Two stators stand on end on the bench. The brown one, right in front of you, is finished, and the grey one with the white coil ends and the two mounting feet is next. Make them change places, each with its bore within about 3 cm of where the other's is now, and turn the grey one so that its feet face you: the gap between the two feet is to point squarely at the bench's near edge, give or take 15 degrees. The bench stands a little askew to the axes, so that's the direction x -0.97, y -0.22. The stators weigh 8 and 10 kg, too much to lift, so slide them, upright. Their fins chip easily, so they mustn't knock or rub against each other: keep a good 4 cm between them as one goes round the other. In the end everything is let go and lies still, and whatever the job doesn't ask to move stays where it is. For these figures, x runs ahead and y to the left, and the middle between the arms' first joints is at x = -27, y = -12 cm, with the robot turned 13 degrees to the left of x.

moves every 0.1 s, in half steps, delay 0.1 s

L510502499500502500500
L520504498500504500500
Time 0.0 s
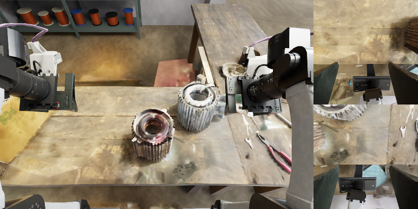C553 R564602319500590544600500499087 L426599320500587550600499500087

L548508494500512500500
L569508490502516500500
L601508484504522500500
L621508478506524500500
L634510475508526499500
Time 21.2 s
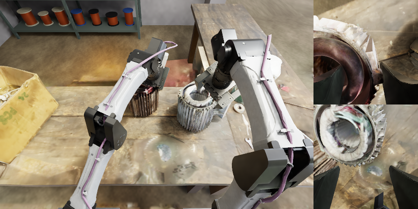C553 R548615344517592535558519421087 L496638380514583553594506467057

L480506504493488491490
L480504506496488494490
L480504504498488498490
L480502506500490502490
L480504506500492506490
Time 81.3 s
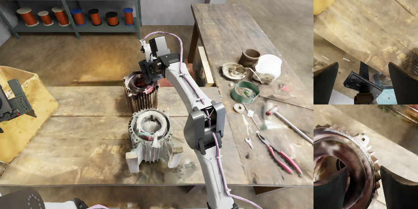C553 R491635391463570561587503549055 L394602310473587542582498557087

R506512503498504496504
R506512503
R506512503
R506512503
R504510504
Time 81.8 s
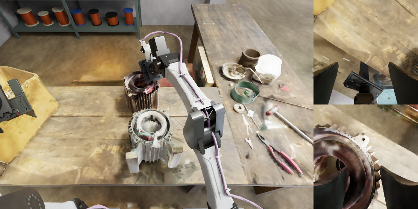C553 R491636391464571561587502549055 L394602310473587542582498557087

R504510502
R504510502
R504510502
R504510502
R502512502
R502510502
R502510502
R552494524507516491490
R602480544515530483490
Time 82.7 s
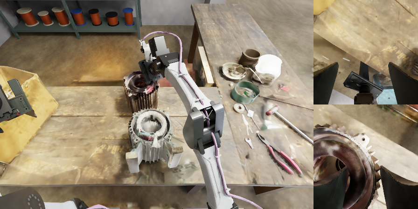C553 R491636391464571561587502549055 L394602310473587542582498557087

R633468551518538476490
R668458560524548470490
R680452565525552468490
R694448566527556464490
R702444568527558464490
R710440569529560462490
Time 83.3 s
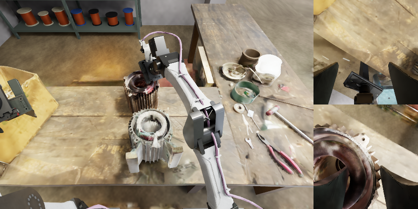C553 R491636391465571561587501549054 L394602310473587542582498557087

R718438570529562460490
R729434574531564459490
R737430575533566457490
R747426576532570455490
R757428575532572455490
R767426574532576455490
R777428572530578455490
R785428571530580455490
R795430568530584455490
R805430567528586456490
R812430565526588456490
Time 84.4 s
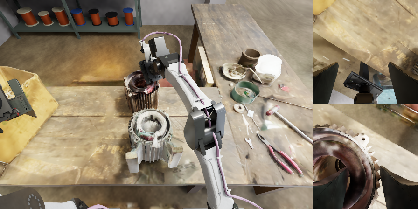C553 R491636391465570562588501548054 L394602310473587542582498557087

R820432562526590456490
R826432558524592456490
R831432553522592456490
R837434551522592454490
R839434546522592454490
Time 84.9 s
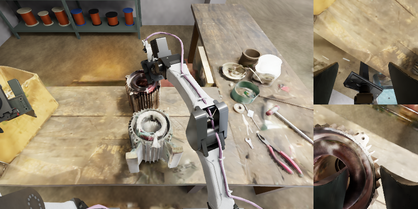C553 R494635392468569565590501543054 L394602310473587542582498557087

R838436540520590452490
R836436535518588452490
R833438529518586450490
R827438523516584451490
R823440518514582451490
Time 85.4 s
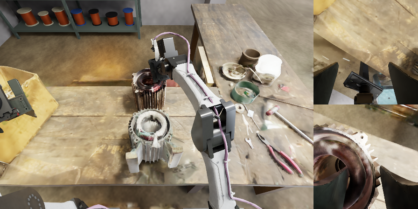C553 R503635393475569568594501534054 L394602310473587542582498557087

R816440514514580451490
R812442507514578453490
R807442503512578453490
R805444497510576451490
R800446493510576451490
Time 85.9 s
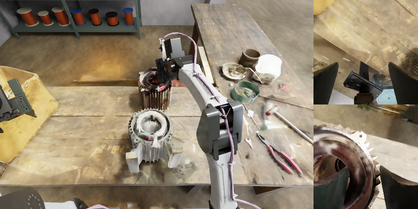C553 R511635393481569570597500525053 L394602310473587542582498557087

R796446488510574453490
R794448484508574453490
R791448480508572451490
R789448478506572451490
R785450473506572451490
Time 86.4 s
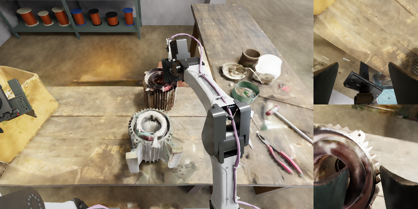C553 R517635392486568572598500518053 L394602310473587542582498557087

R783450471506570451490
R782452465504570452490
R780452461502570452490
R768452466502566452490
R756452469504564452490
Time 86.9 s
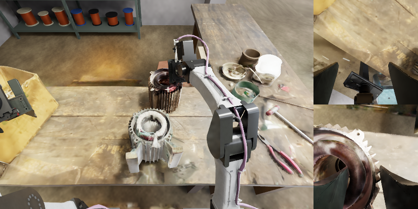C553 R524635390491568573599501511053 L394602310473587542582498557087

R699466478501548462490
R641478484500532474490
R581490483495516488490
R524504480492502503490
R529502482492502503490
R533502483492504501490
R533502483492504501490
R535502483492504501490
R535502483492504501490
R533502483492504501490
R533502483492504501490
R535502483492504501490
R535502483492504501490
R535502483492504501490
R533502483492504501490
R533502483492504501490
R533502483492504501490
R564496495495514490490
R593490508498524480490
